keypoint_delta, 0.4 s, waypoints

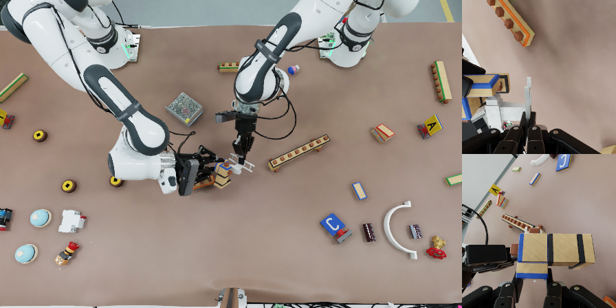R -59 909 301, 82 55 18, -28 66 -70, 31. L 22 939 325, -9 62 -78, 47 72 51, 5. Camera 1038, -2 94 35, 100 2 0

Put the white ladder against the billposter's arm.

R499500502491520478509480521 L496495498501492494506498499
